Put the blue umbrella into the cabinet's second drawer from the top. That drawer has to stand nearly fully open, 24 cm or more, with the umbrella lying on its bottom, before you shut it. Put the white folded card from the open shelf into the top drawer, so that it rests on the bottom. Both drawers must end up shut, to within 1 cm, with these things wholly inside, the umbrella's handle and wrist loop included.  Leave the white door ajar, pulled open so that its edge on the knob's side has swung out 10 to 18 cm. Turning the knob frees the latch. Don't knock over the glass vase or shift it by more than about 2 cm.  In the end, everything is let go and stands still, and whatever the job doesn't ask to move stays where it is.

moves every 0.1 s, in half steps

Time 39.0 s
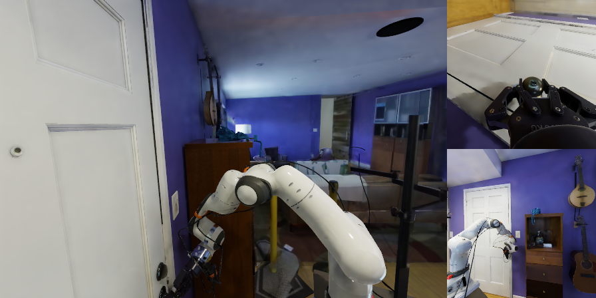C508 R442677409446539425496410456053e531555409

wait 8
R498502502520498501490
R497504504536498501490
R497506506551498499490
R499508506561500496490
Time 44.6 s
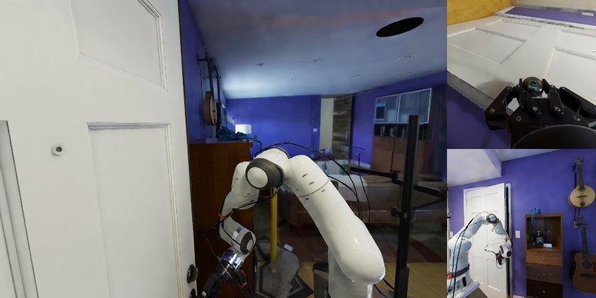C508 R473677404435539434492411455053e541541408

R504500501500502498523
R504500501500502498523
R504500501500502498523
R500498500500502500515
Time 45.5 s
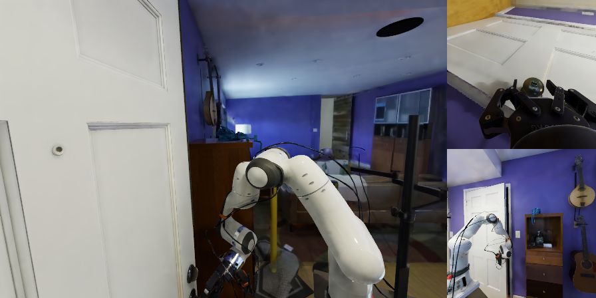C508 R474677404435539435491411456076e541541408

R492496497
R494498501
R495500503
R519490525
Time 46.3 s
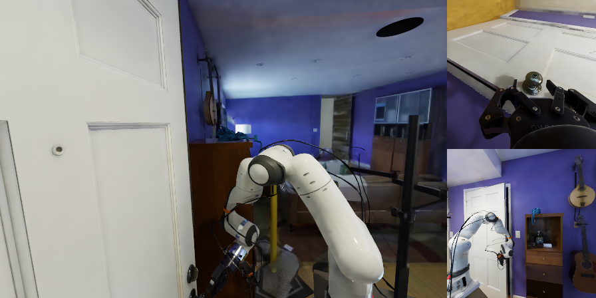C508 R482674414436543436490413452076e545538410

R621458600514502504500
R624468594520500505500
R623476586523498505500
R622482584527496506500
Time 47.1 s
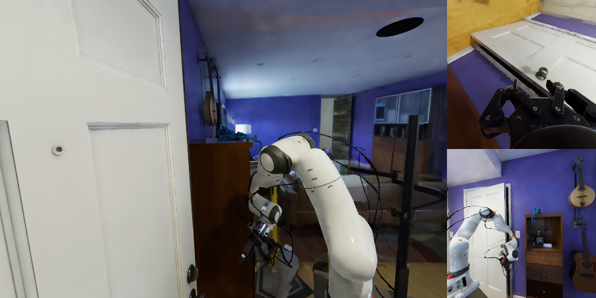C508 R516669447435557449489427432076e561530416

R618490591532494504500
R616492597532494504500
R611494602534494505500
R606496610536494503500
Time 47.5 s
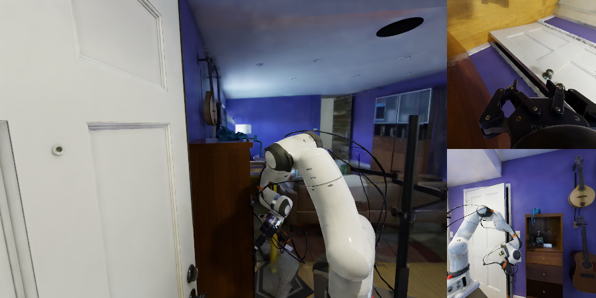C508 R533668462435564459490439421076e567529419

R601498615536494503500
R594500620536492503500
R589502626536492501500
R582510633536492501475
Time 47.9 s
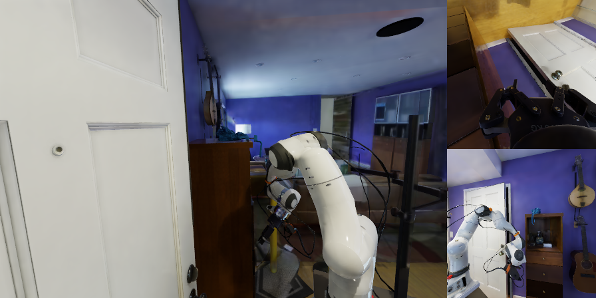C508 R546666481434569472490455411074e571530423

R578516636536490499475
R569520641538490499478
R560522646538492499488
R547524652540494502500
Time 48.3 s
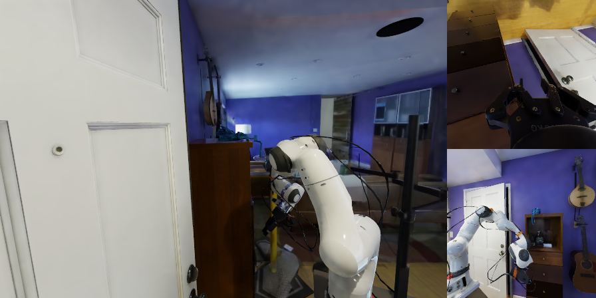C508 R556665501435574484491472404050e573533428

R537526657540494502500
R528528659540494502500
R522530661540494502500
R513530663540494502500
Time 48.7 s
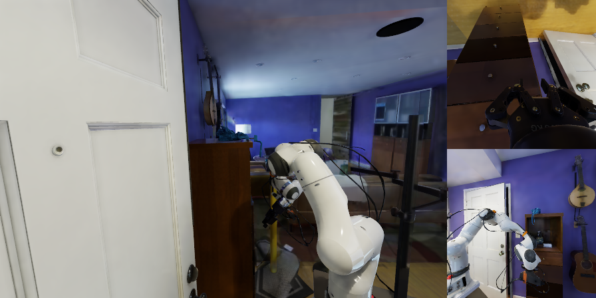C508 R560665524435576499492492401050e574540435

R507532665542492502500
R503532666542492502500
R503532668542494502500
R503532622530494502500
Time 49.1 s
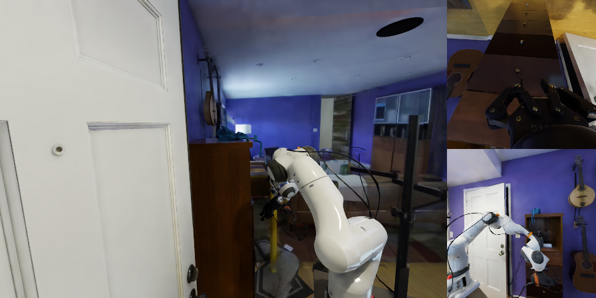C508 R560665546435574513493511401050e574548442

R504532575518494503500
R505530537510494501500
R505524521508496501500
R504518515506496503500
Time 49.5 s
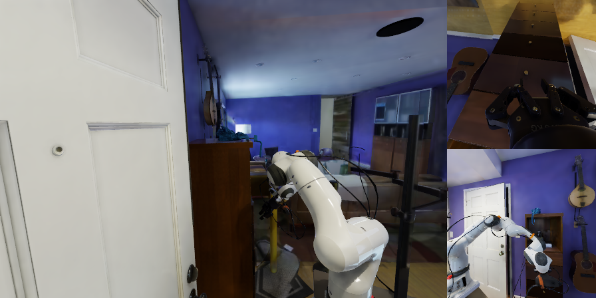C508 R560667552435574515494515401050e575553446

R504516513506498503500
R505516509
R503514505
R500508502
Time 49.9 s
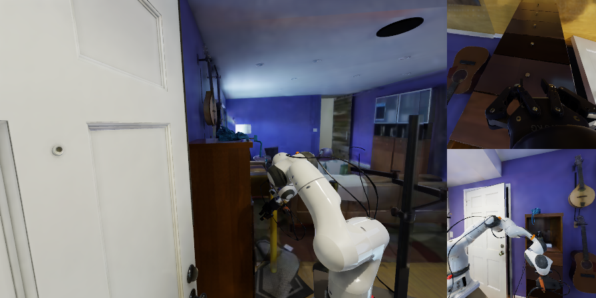C508 R561669553434573517494517402050e575554447

hold
R496496499
R498494500
R500496498
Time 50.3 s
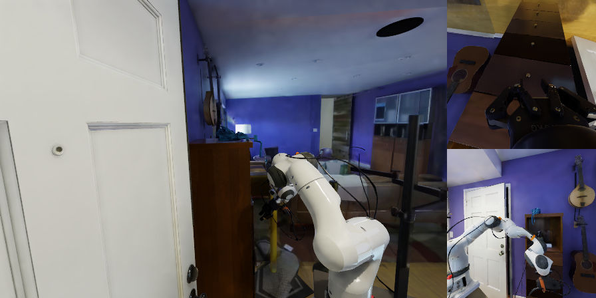C508 R560669554434573517495518402050e575555447

R501498496
R501498496
R501498496
R501498496
R501498496
R501498496
R501498496
R501498496
R501498496
R501498496
R501498496
R501498496
R482516501500500500490
R460534509500500500490
R441552516500500500493
R432570523
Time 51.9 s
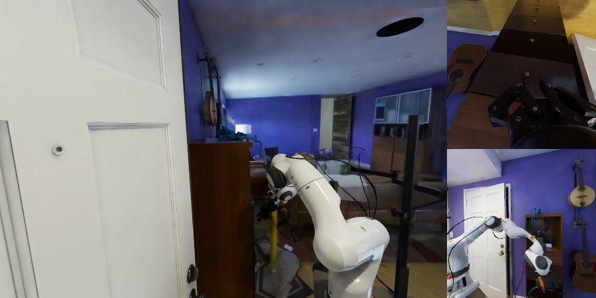C508 R555672553432572516495517402040e575556448

R439574530
R449572533
R469554532503502494500
R484536530
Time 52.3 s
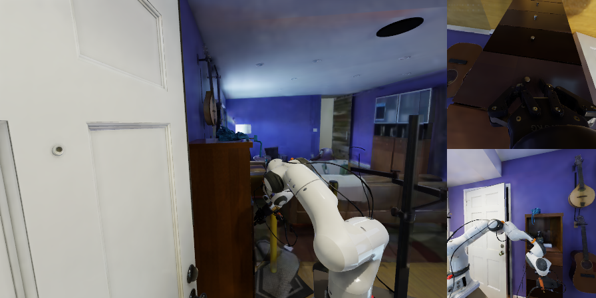C508 R548679553432572515496516401040e572562449

R494522527503502496460
R499514524503504496460
R499512522503502496464
R496516512500502498474
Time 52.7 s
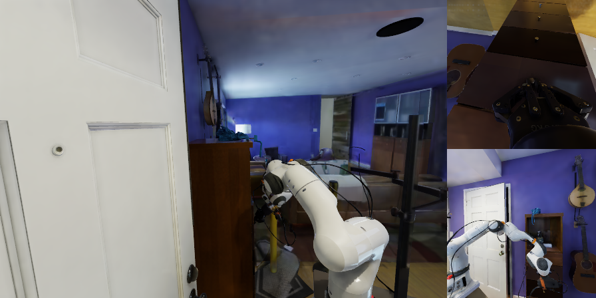C508 R548679557433572517495518402016e572563450

R496518501498500498484
R496518499498500498486
R496518499498500498486
R496518499498500498486
R496518499
R496518499
R496518499
R496518499
R523518497
R549518497
R588518494
R624518493
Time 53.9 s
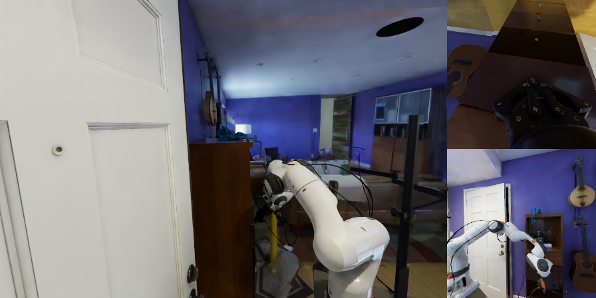C508 R551679557432572517494517402015e574563451

R655518491
R671518490501498494490
R673518490501498492490
R667518489501498492490
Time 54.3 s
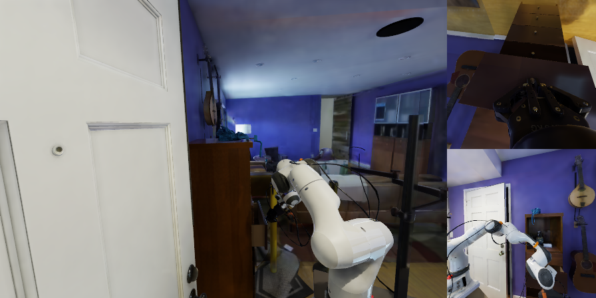C508 R571679556431571517493516402015e583564453

R659518490501496492490
R653518491501496492490
R651518491501494492490
R649518491501494492490
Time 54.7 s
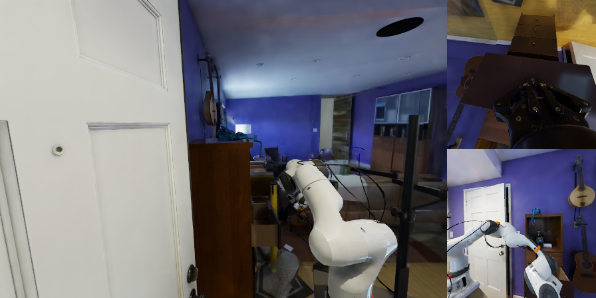C508 R592679555431571518492517402015e592565454

R639518491501494492490
R626518492501494492490
R610518493501494492490
R598520494499492492490
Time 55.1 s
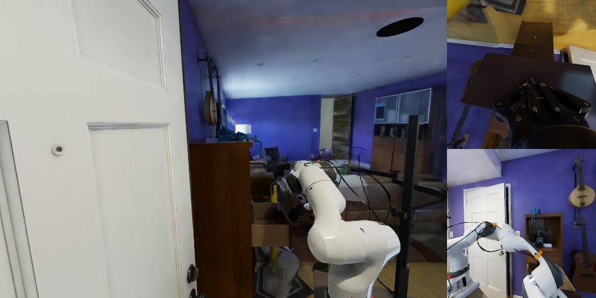C508 R608679554431570519491517402015e600568455

R570520494499492492490
R545520496499492492490
R527520496499492492490
R519520497499492490490
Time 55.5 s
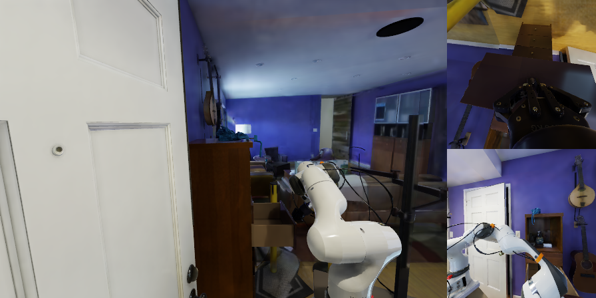C508 R613679554431570518491517402015e604569456

R517520496499492490490
R517520496499492490490
R517520496499492490490
R517520496501492490490
R512514498501492490536
R508510497501494490536
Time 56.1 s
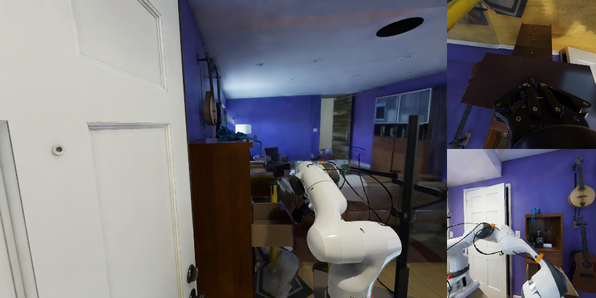C508 R613679554432571518491517402020e604569456

R506504499499494492535
R503492496499492492525
R523462491501494492516
R545434482499494492506
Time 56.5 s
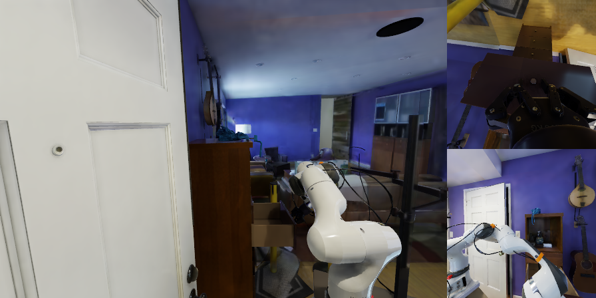C508 R614679554433572518492518402051e603569455

R538384473499496492536
R521340467501498494536
R492308458501502496533
R467296449501504496523
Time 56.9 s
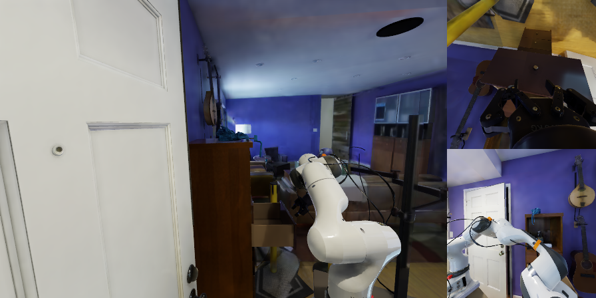C508 R619660555436574520493520402077e602558451

R450298440499504496514
R442304435499504496505
R443312433499506496500
R449320434501506496500
